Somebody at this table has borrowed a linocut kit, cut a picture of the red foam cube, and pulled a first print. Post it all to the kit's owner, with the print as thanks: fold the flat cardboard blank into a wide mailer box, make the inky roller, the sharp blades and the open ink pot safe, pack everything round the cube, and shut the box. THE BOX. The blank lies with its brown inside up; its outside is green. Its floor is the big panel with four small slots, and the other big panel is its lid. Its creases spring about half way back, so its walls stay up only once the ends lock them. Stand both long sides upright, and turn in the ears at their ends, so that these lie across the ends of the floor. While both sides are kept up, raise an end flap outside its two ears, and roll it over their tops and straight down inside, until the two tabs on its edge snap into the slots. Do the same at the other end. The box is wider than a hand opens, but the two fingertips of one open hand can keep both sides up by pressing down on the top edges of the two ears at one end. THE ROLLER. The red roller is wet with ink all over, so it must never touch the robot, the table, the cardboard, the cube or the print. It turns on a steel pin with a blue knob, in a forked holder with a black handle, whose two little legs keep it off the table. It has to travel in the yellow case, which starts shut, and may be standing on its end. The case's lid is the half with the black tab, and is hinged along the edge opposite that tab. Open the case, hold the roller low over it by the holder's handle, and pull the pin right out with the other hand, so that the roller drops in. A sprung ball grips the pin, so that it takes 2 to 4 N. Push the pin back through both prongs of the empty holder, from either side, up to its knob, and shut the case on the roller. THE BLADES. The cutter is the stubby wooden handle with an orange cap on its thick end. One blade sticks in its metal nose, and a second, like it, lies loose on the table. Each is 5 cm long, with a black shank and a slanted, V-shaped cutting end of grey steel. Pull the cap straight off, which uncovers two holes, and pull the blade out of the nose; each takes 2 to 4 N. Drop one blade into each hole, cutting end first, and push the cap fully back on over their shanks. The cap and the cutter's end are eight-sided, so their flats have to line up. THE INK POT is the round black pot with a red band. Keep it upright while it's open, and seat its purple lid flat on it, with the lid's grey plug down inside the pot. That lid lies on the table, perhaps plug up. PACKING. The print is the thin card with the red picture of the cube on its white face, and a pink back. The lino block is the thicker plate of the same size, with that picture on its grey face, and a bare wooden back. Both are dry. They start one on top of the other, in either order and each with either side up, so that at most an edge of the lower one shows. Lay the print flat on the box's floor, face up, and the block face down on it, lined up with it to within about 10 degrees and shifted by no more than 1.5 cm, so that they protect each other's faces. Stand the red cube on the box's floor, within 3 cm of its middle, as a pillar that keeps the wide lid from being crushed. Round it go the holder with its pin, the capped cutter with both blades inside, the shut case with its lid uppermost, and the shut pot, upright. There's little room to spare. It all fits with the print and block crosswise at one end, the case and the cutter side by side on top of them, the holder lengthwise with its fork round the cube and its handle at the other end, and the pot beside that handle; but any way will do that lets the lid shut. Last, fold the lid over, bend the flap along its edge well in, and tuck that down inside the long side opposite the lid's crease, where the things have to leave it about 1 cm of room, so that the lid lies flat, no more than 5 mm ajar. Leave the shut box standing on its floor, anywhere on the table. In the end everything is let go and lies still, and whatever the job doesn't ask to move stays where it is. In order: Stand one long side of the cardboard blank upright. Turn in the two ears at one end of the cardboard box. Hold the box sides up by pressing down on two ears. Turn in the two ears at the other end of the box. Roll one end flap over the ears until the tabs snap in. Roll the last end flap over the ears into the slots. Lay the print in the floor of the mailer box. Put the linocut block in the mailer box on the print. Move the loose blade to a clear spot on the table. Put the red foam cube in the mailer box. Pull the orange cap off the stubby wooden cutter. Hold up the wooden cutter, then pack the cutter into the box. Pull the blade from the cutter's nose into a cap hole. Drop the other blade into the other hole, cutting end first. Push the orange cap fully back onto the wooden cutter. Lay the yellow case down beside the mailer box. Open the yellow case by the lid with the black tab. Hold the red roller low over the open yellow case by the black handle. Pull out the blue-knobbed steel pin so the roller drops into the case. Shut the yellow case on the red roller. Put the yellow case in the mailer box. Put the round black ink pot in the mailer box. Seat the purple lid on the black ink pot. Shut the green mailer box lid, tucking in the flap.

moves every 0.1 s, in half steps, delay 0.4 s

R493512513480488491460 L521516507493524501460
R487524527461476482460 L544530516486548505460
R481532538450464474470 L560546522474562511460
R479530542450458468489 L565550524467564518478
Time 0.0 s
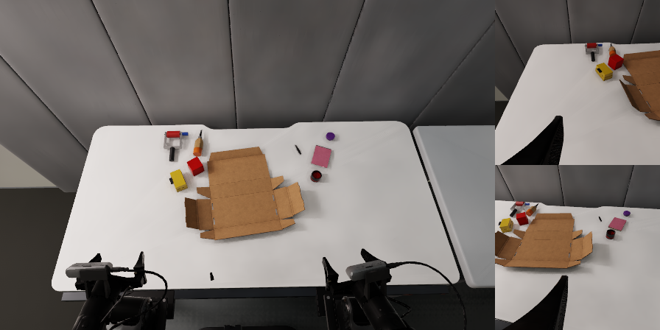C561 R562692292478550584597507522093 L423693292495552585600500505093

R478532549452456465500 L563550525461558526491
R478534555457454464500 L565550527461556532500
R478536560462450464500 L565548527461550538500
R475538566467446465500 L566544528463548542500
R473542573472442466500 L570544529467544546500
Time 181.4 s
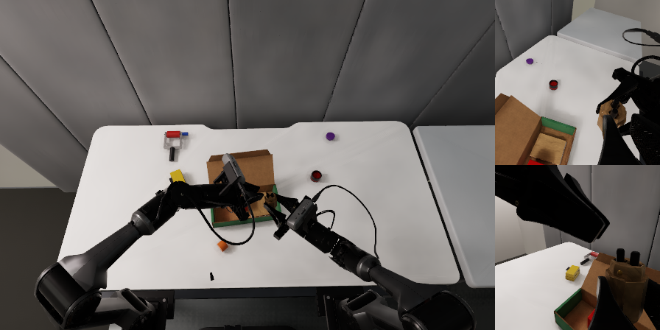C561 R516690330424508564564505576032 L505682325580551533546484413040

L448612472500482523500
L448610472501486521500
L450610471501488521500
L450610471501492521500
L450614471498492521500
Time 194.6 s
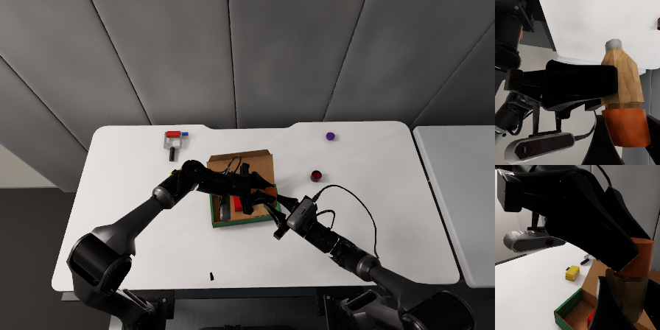C561 R516689330424508564564504576032 L520680330589546497494519598032

R496470501507498507490 L496530493496504507490
R497482500504500504490 L499520496499502504490
R499494499501500501490 L499510499499502501490
R500492500 L499512499
R499492501 L499512499
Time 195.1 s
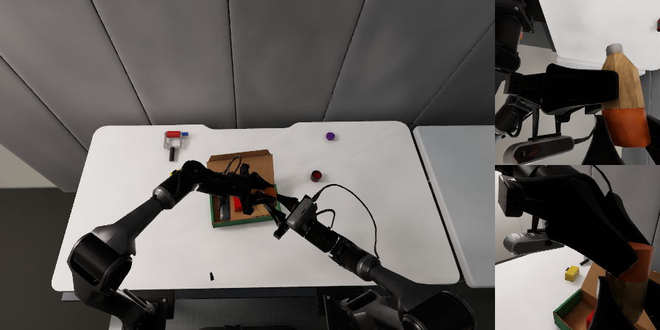C561 R516689330424508564564504576032 L520680330589546497494519598032

R499492501 L499512499
R499492501 L499514499
R499492501 L499512499
R500492500 L499514499
R500492500 L499512499
R499492501 L497512497
R499492501 L497510497
R500490500 L497510497
R500490500 L499508499
R500492500 L499508499
R500492500 L499508499
R500492500 L499508499
R500492500 L499506499
R499492501 L499506499
R497492500 L499506499
R499492499 L499506499
R500494500 L499506499
R499494501 L499506499
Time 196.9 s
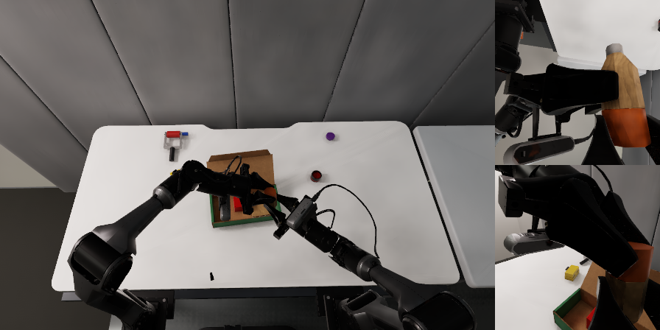C561 R516689330424508564565504576032 L520681330589545496494519598032

R499494501 L499504499
R500494500 L500504500
R500494500 L500504500
R500494500
R500494500 L500504500
R500494500
R500494500
R500496500
R499496501
R499496501 L500498500
R500496500 L501492501501498499490
R500496500 L501492501501498499520
R497496500 L501492501501500499520
L501490501503498497513
R503508503 L506486494
R503508503 L506486494
R503506503 L506488494
R503506503 L485474495528510500500
R503506503 L463460499554516504500
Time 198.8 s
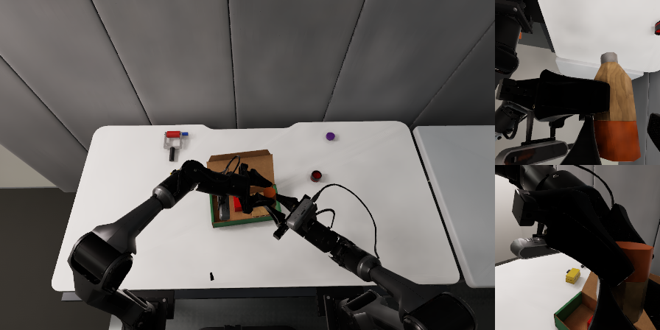C561 R515688330423506563563503577032 L519681331589546497493519598050

R503508503 L436470506569522511540
R508514506493504498490 L415488516577522520540
R505552523475512483490 L405520520574526528526
R494592528455516465490 L409524530572528528507
R487624532440520452490 L415522535569532528500
R487638532432522447490 L416524537566534528500
R491640528429524446490 L414526538565538529500
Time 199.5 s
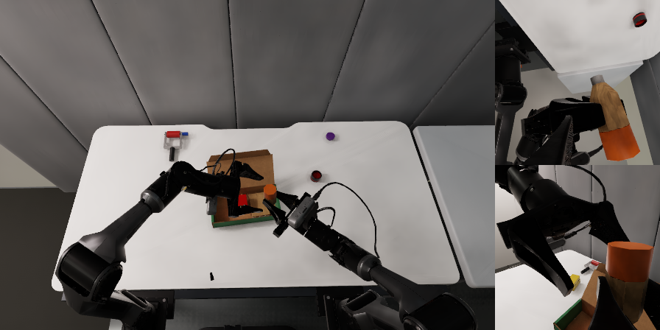C561 R515684332424503565565505576032 L509684330582557502510482598089

R495638524429524446490 L413528537560540531500
R498634518430524448490 L414530541557544533500
R500630514430524448490 L416534542553548535500
R503624511432526449490 L420538550549552533500
R506620509432526449490 L421538557545554532500
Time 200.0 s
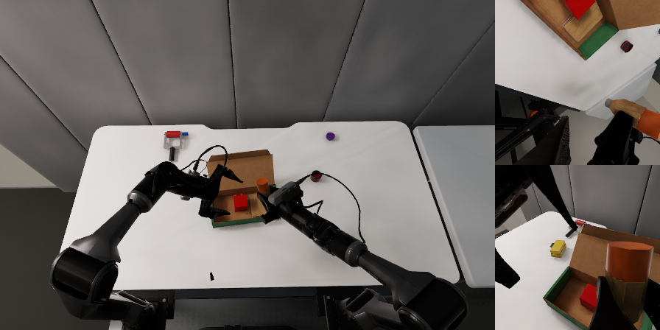C561 R512704342445552566581515557032 L489698333566575506549451572090

R508618506430528451490 L428534567543556530500
R508616503429530452490 L434528575542558529500
R511604497434528458490 L438526580539562529500
R516596493440524461490 L438526582536562529500
R519576485452516468490 L439528581534564526500
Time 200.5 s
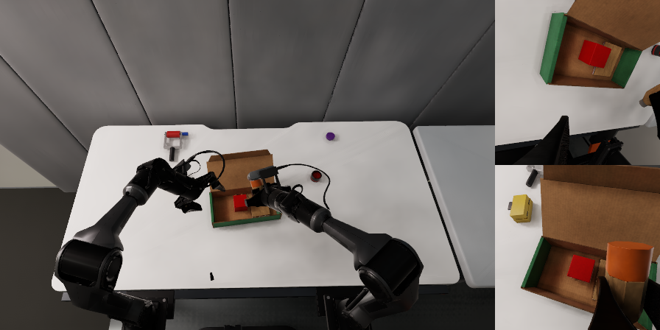C561 R510720349471584547593513534032 L474712337549587503581453536090

R524560482462512472490 L439526581532564525500
R527542476473504478490 L441526582529566525500
R527530474482500481490 L441526582526566524500
R527526474486496483490 L441526582525568523500
R526524475488496484490 L439524581522568523500
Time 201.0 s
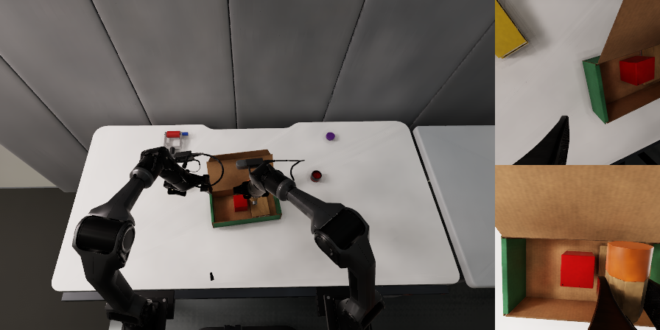C561 R507734353492598520599506514032 L460726348530595499594470484090

R524524474489496486490 L439524581521568522500
R524524474489496486490 L439524581519568523500
R523520478490496487490 L444520577517562520500
R517516483493496490490 L449514571514556517500
R510510490496496493490 L461502560511540512500
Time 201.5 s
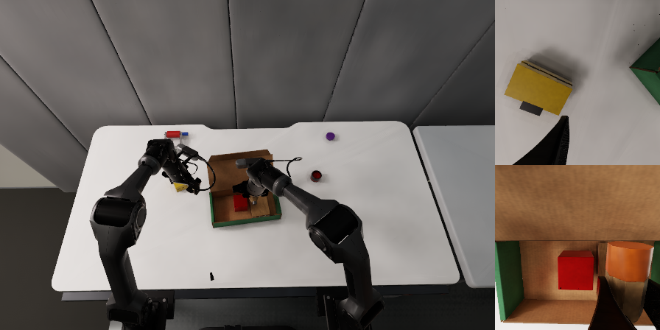C561 R508735353494598516599504511032 L445739360510599496573490432090

R504504496 L471490550513526507500
L482480539513512502500
L491474534513502499500
L494470531513496496500
L497468531513494496500
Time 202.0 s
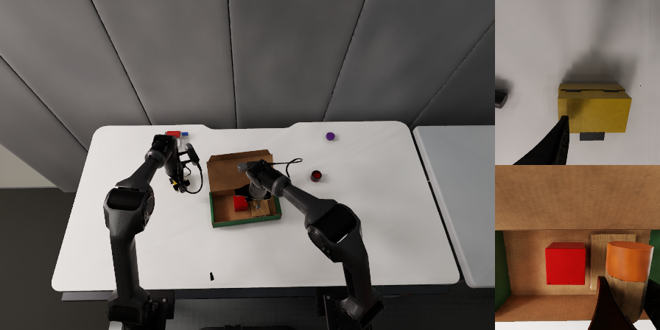C561 R510737350499599512599500512032 L436747367498600495545497411090

L497468531513494496500
L497470531511494495500
L497474523510494496500
L498482513507496496500
L503488506
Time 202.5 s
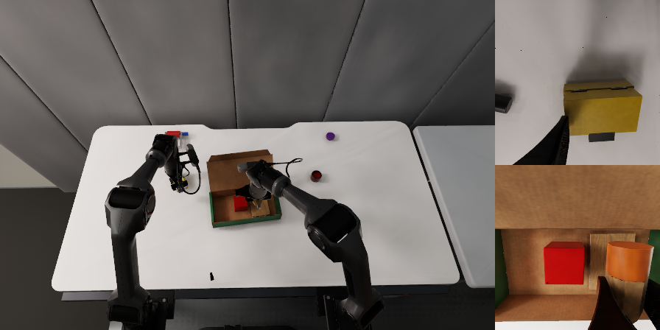C561 R511737350499599512599499513032 L436747369496600497542498409090

L504492504
L503496503
hold
hold
hold
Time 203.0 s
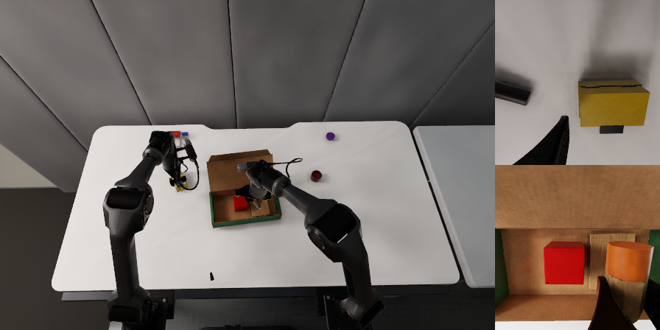C561 R511737350499599512599499513032 L435744371498600500544501410090

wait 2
R500522500
R501540501
R501550501499500501490
R499548504
R497538506
R498526507
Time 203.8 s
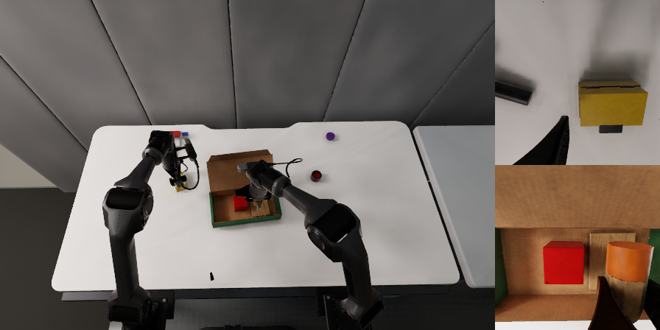C561 R511739350500599511599499513032 L435744371498600501544501410090

R498522507
R501520507
R501520507
R501522507
R501520507
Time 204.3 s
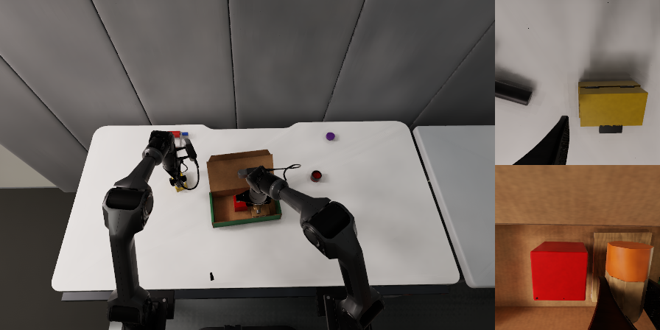C561 R511747349500599511599499514032 L435744371498600500544501410090

R500518506
R501512504
R503506506
R503504506
R503504506
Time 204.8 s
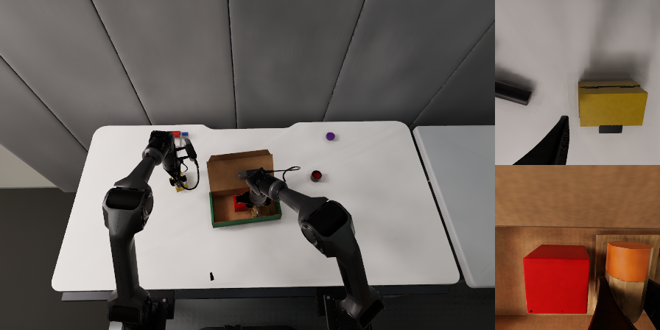C561 R511750350499599511599499514032 L435744371498600500544501410090

R501504504
R501504504
R501504504
R503502503
hold
hold
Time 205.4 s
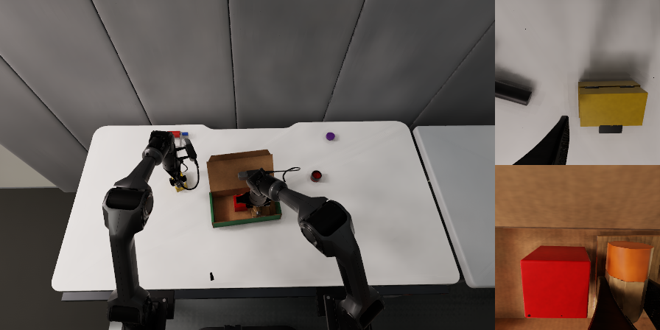C561 R511751350499599511599500514032 L435744371498600500544501410090

hold
R501502499499500501514 L499530501
R501502499499500501506 L499560501
L499566501
R494498497 L499560499
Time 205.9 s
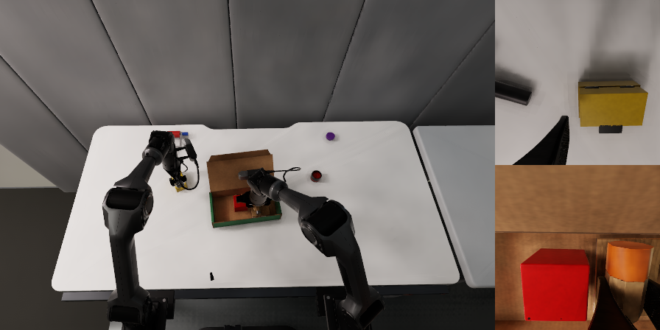C561 R511751350498599512599500513033 L435744371498600501544501410090

R494498497 L499550499
R494476497 L499534501
R494458497 L500526500
R496448499 L500520497
R494454500 L500514497
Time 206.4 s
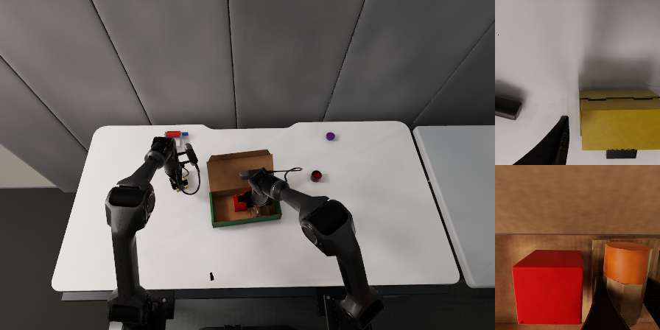C561 R512751351498599512599500513037 L435753372499600501544502410090

R494458500 L500512497
R496462499 L500512497
R496462499 L500512497
R497462500 L500510497
R497464500 L500508497
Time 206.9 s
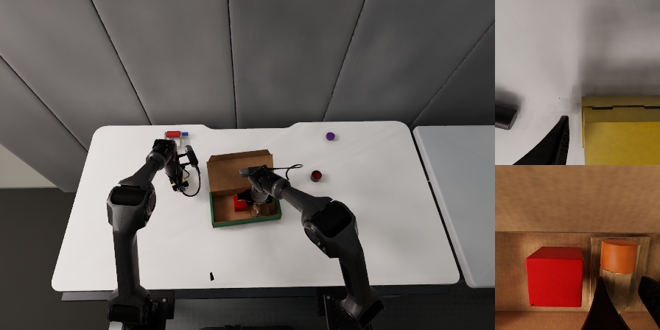C561 R512746351498599512599501513037 L435755372499600502544502410090

R496466499
R496468499
R496470499
R496476499
R494480500
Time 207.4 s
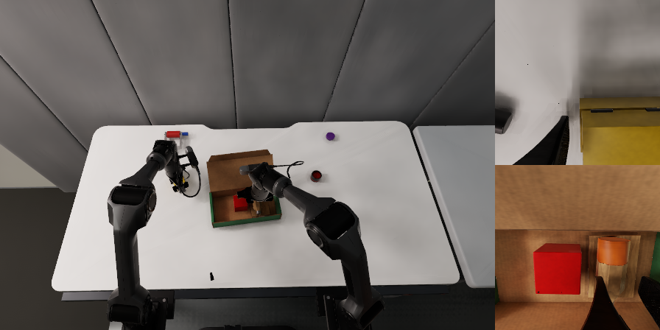C561 R512742351498599511599500513037 L435756372498600501544501410090

R494484500
R494484500
R494484500
R497484500
R497486500
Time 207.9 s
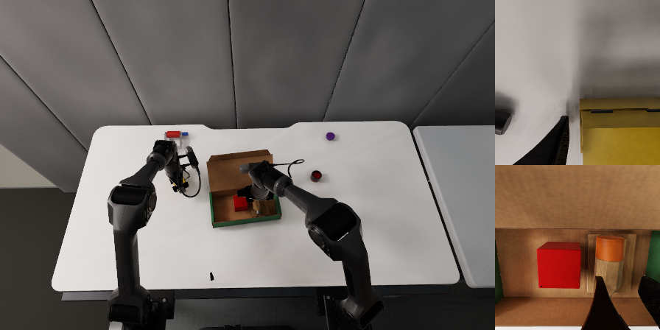C561 R512740351498599511599501513037 L435756372498600501544501410090

R497492500
hold
hold
L500500500499500501469
L500500500499500501469
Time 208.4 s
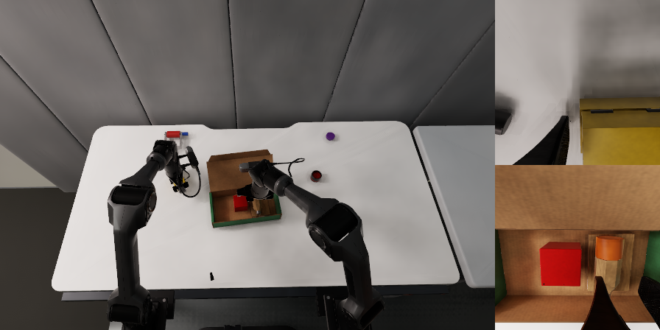C561 R511738351498599512599501513037 L435756372498600501544501410090

L500500500500500500482
L499498501500500500488
L499498501500500500488
L500498500500500500488
hold
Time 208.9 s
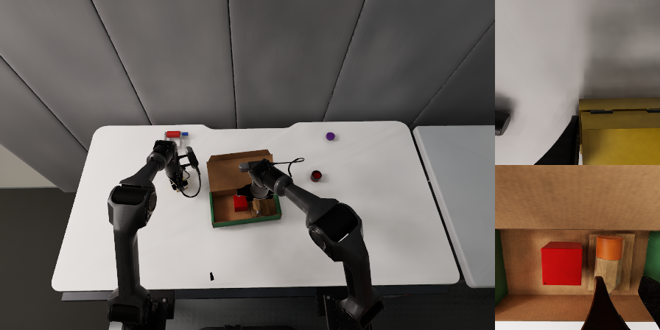C561 R511738351498599512599501513037 L435757371498600500544501410072

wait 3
R542490498499484501500 L506460489508480500490
R582480496496468504500 L510420476517460497490
R617474495496458507500 L524426435513448499490
R629474501497456511500 L541448407506450497490
R627474499504458513500 L553482382496454499490
R624474499507458513500 L554500372493456498490
R624474499514460512500 L553502374494460500490
R624474499517462512500 L552502375497462500490
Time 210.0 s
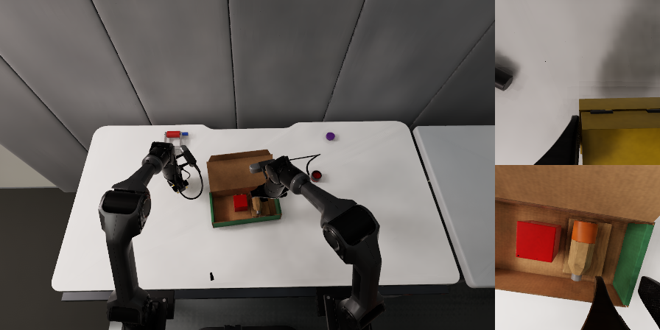C561 R529732349491599507593506535037 L439747359498600503567504426072

R624472499522464509500 L552500375499464501490
R624472499525466506500 L552502375500468500490
R615476500527472502500 L552502375503472500490
R603478500525476500500 L552502375504476499490
R578486500521482499500 L547502388503482497490
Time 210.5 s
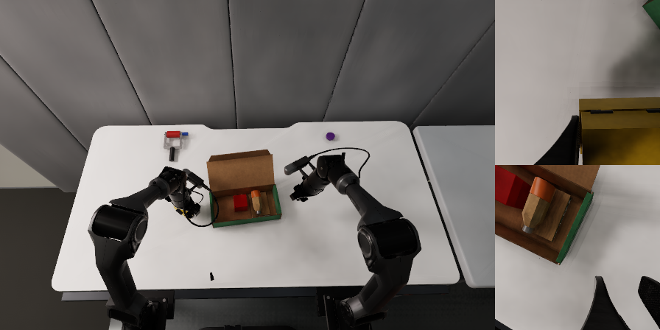C561 R555726349480597511579509560037 L450747331496600497584501446072

R557492501516488499500 L541502399503486497490
R531498501510494499500 L531502426503490497490
R517502500 L522500445504494496490
R508504500 L512498472
R506506500 L507498487
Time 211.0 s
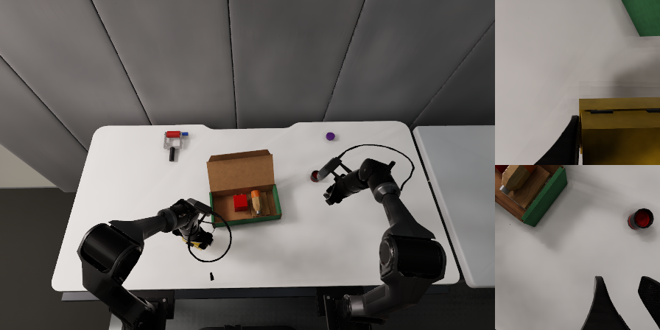C561 R571721349476595521569501572037 L459748309496600497591502458072

R506506500 L503498497
R506506500
R506504500
R504502501
hold
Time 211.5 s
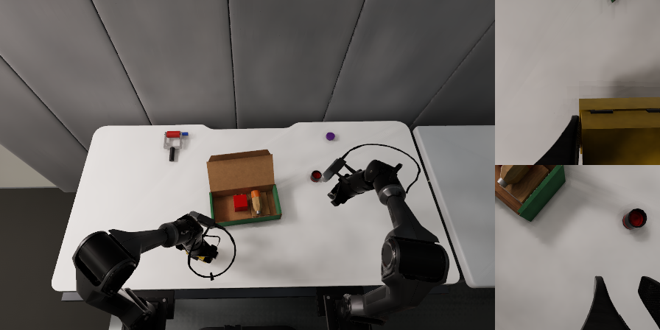C561 R572721349476594523568500573037 L462748303498600498592501461072

hold
hold
L500514497
L500526500500500503490
L500532500
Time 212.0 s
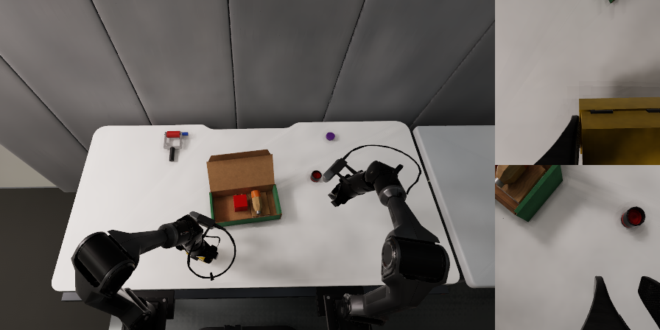C561 R573721349476594523569499572037 L462748303498600498592501460072

L499528499
L499524499
L497522497
L497524497497502503490
L497524497
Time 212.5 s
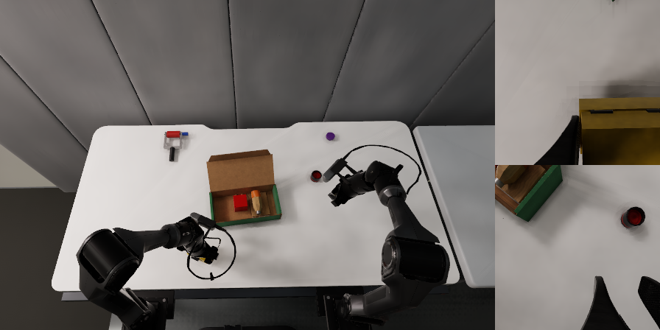C561 R573721349476594523569499572037 L462752303498600499592502460072

L499522499
L497518497
L497514497
L496510499
L496508499
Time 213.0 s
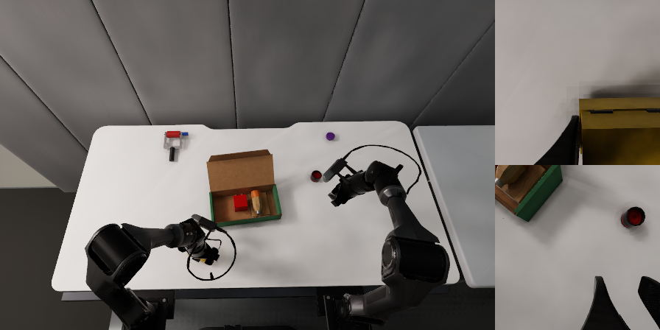C561 R573721349476594523569499572037 L462755303497600499591502459072

L494506497
L496506499
L496506499
L496504499
hold
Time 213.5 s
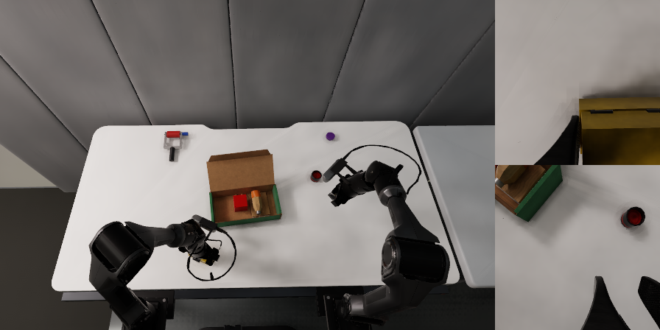C561 R573721349476594523569499572037 L462756303497600499591502459072

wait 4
L499502499500500503514
L499502499500500503511
L500500500500500500507
L501498501
L503496503
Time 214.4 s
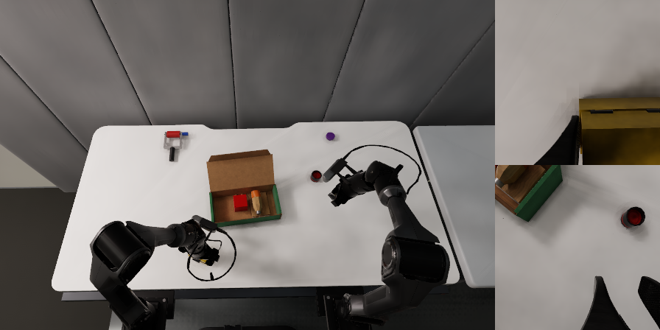C561 R573721349476594523569499572037 L462756303496600499591503459075

L503496500
L501488499519500490500
L501478499534498481500
L503472497549498475500
L503474503544500480500
L508476500536502479500
L510484499521502485500
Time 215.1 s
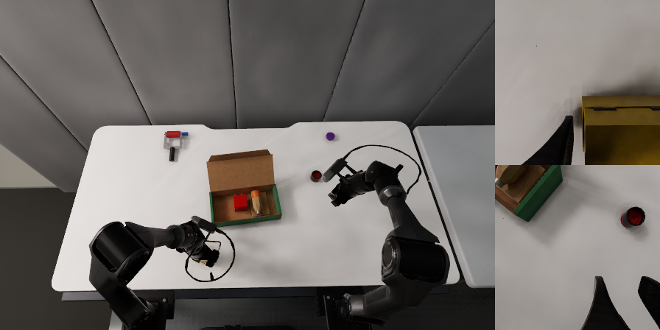C561 R573721349476594523569499572037 L461756302499600506592503460082

L511492497510502490500
L509496497503502494480
L504498496501500496480
L504498496500502497490
L503498497501502499494
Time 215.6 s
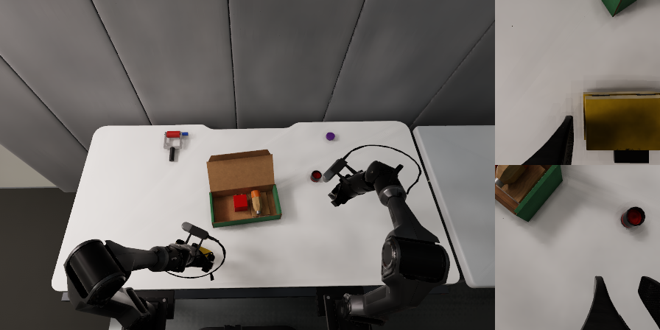C561 R573721349476594523569499572037 L461753303509596528592503461078

L503498497500502500494
L503500497500500500494
L499498504494500506504
L501498501480500508500
L501496507470500515500
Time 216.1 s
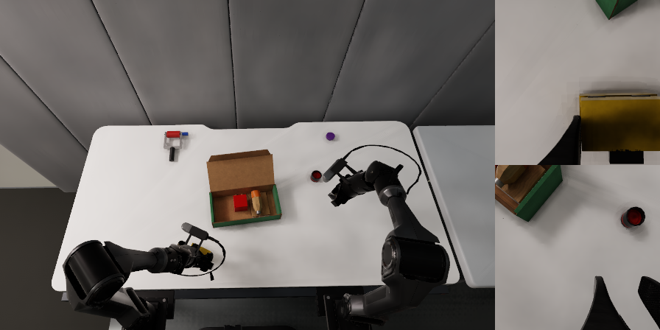C561 R573721349476594523569499572037 L461753303510595528592502461069

L503496503466498514500
L501494499454498519500
L500492497444500523500
L500490500437500527500
L500490500433500529500
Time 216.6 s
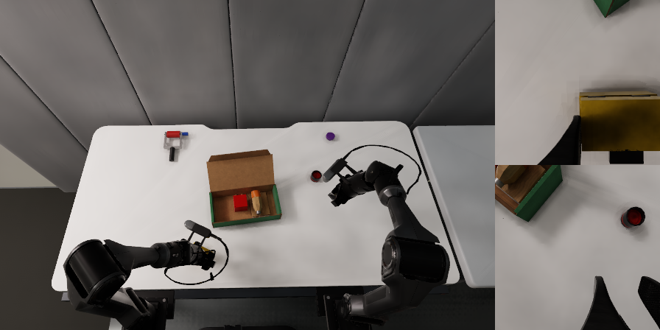C561 R573721349476594523569499572037 L462751303506598517592502460069

L499492496453500520500
L496496493474500511500
L496500493489500505514
L497500497493500501511
L499500499494498503506
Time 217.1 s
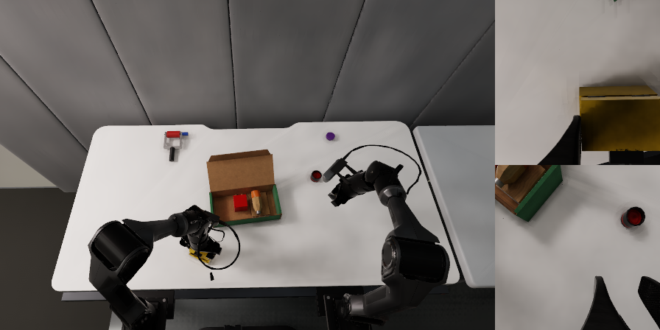C561 R573721349476594523569499572037 L463749304489597480591502460069

hold
hold
hold
L499502501519500490500
L500502503540500481500
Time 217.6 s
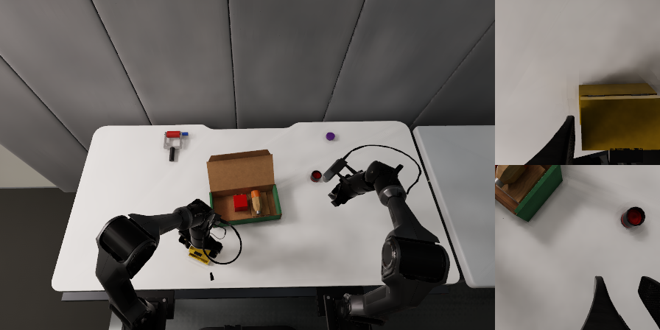C561 R573721349476594523569499572037 L462748303487596477591502459080

L503500506557500473500
L507498510566502470500
L510496510567502469500
L508496511560502473500
L514494506543504475500
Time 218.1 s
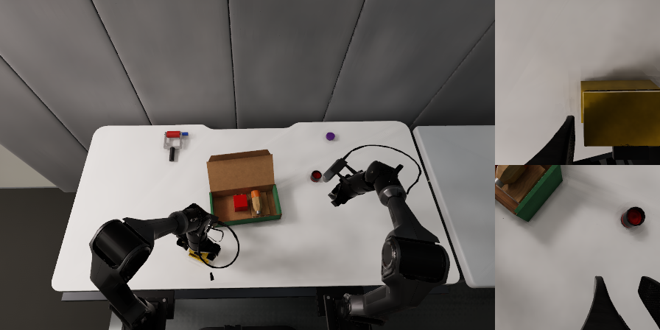C561 R573721349476594523569499572037 L461749302493599490592502461080

L516494502524504482500
L516496496510506487500
L511498495504504493483
L509498492501504496483
L507498490500504497491
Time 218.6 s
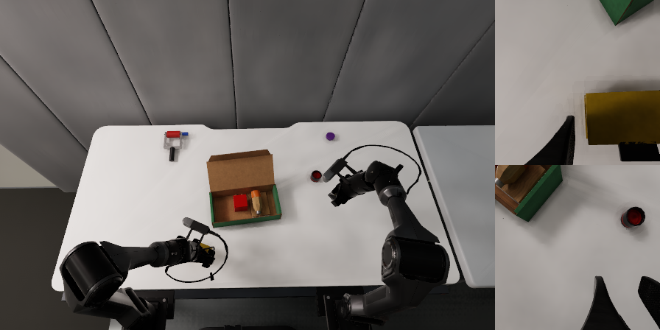C561 R573721349476594523569499572037 L461750306507596527592504462080

L506498492500504497494
L506498494500502497494
L504498496500502497494
L500500503489500505504
L504500501480500508500
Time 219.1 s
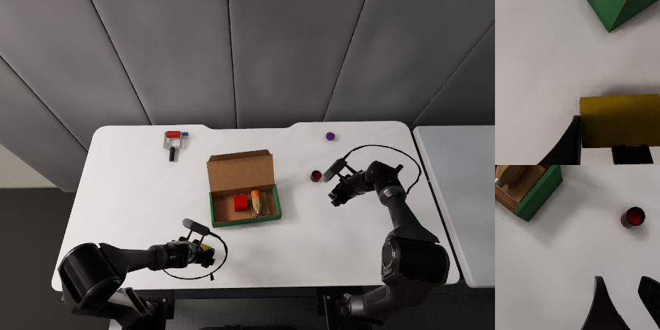C561 R573721349476594523569499572037 L462750305509595528592503461069

L507498507462500515500
L501500504469498514500
L499502499479500510500
L496504496490500504500
L496504501
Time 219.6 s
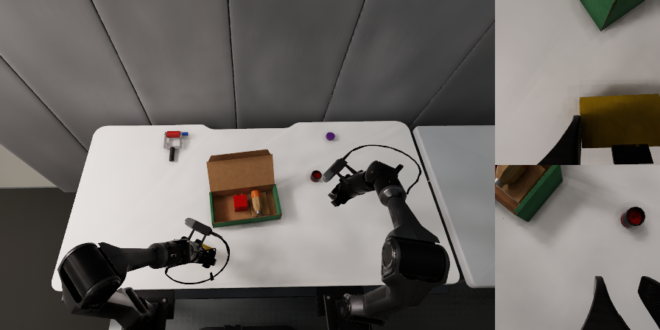C561 R573721349476594523569499572037 L464749305506598518592501460069

L497502503
L497502503
L497502503
L499502501
hold
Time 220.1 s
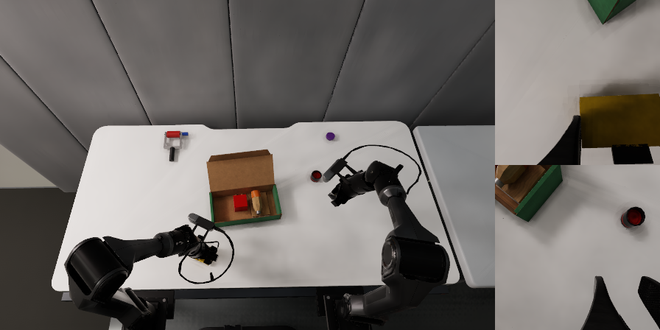C561 R573721349476594523569499572037 L463749305504599512591501459069

hold
L497502500
hold
hold
L499502501480500511500
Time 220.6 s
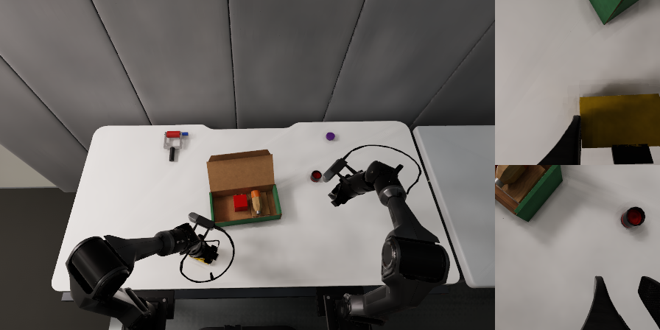C561 R573721349476594523569499572037 L463749305504599511592501460069

L500500503459500521500
L501498501443500527500
L499496496436500529500
L495496489453500520500
L493496484474500511500
L495496486490500504514
L500496492496502501511
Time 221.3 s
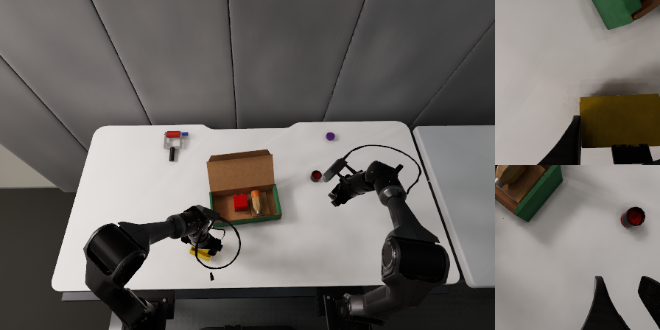C561 R573721349476594523569499572037 L465748308492599488591502460069

L501496496499500501506
L503494497
L503494500
L504494501
L506496503523502489500
